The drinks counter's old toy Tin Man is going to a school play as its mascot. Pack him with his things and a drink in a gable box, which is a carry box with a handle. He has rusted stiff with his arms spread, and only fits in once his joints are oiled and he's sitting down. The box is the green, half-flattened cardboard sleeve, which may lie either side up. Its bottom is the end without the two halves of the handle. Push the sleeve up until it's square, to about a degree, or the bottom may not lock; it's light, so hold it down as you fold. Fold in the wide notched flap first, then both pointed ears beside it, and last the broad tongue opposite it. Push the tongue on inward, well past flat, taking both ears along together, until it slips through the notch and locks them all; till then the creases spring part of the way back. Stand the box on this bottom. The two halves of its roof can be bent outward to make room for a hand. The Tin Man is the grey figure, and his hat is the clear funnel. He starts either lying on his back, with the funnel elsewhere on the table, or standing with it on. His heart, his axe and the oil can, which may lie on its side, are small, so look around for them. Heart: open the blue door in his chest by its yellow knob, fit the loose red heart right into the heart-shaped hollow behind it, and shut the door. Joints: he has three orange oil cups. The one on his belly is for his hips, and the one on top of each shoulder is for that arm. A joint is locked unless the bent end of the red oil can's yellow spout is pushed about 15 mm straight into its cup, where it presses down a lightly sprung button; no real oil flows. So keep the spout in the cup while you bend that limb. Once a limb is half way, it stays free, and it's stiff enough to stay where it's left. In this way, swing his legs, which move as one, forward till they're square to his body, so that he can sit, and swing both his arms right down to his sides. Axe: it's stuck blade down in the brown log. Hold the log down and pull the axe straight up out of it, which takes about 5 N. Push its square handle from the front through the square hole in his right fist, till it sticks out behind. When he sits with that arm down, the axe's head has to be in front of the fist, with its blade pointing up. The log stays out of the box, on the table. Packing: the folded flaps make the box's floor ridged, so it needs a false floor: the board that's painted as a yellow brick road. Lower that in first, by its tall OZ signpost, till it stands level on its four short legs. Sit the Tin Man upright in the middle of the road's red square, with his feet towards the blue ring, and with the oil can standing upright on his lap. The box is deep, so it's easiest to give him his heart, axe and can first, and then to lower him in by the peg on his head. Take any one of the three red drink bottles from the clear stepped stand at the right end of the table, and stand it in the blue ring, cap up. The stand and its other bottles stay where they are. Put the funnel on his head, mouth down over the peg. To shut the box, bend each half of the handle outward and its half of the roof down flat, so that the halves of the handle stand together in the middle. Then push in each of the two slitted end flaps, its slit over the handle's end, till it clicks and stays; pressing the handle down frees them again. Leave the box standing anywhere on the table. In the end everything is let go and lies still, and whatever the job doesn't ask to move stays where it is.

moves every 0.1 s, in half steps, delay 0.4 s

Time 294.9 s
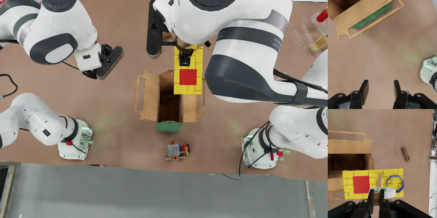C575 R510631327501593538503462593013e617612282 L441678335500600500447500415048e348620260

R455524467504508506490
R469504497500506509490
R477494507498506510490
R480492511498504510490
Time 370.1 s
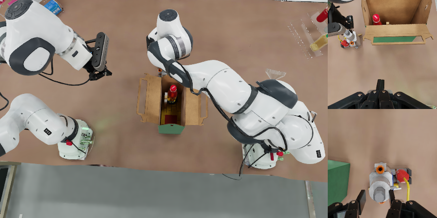C575 R504739376501600498487502599046e572641284 L445677333534594498494500400000e339630248

R500510504504496502500
R500510504504496502500
R498510504
R500510504
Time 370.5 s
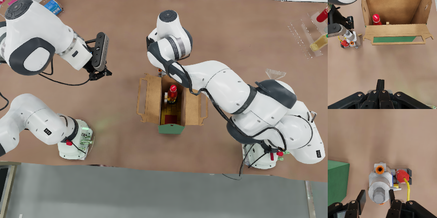C575 R504739377501600498487502599046e572642284 L445677333534594498494500400000e339630248

R500510504
R500510504504496502500
R500510504504496502500
R500510504504496502500
R501508503
R502506501
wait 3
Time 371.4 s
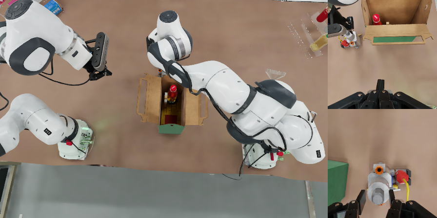C575 R504740377501600499485501599046e572642284 L445677333534594498494500400000e339630248

R499496497
R499496497
hold
hold
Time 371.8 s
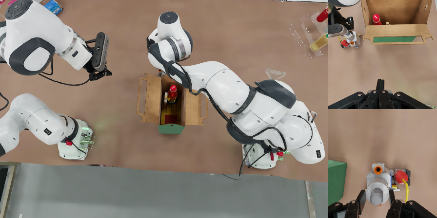C575 R504741377501600500485500599046e572642284 L445677333534594498494500400000e339630248

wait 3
R500496500500502500460
R500496500500502500460
R500496500500502500460
R500496500500502500468
R501496498500502500477
R501496498500502500477
R501496498500502500477
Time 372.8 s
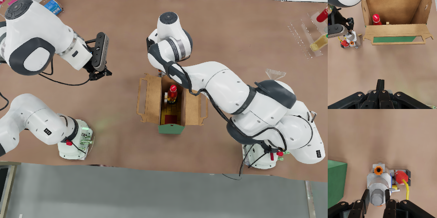C575 R504741377501600500485500599023e572642284 L445677333534594498494500400000e339630248

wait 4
R500474500
R500452500
R500430500
R501412498
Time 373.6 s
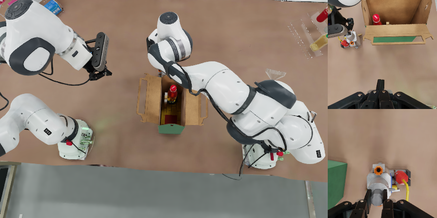C575 R504741377501600500485500599023e572642283 L445677333534594498494500400000e339630248

R509378495
R514350493
R519330491
R520322489
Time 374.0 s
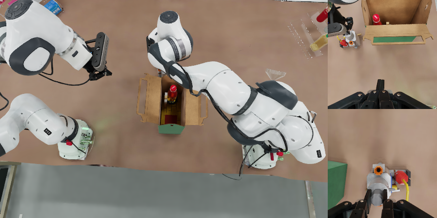C575 R503737377500600501486499599023e573640283 L445677333534594498494500400000e339630248

R521320487
R521324487
R523326486
R524328484501502498490
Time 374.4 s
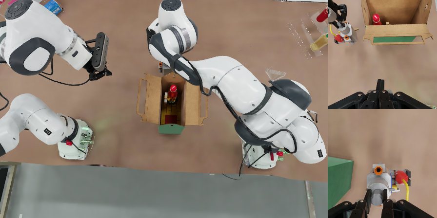C575 R505717376500600501486499599023e579634282 L445677333534594498494500400000e339630248

R529328478501504498490
R532330472502508496490
R537332461502508496490
R541334452502510496490
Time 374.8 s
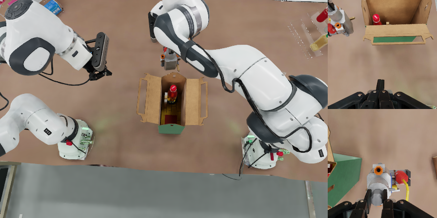C575 R509694375499600499486501599023e586628283 L445677333534594498494500400000e339630248

R538348429503510497490
R533360410503510497490
R520396395503510497490
R508426392502508496490
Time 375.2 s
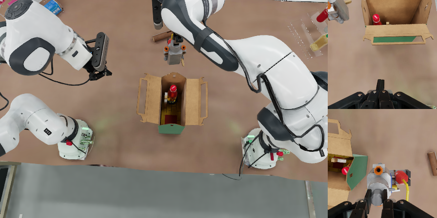C575 R513673370499600499491501600023e592623283 L445677333534594498494500400000e339630248

R503450394501508498490
R505470428e545480482
R506478431501506498490
R503478429503506499490
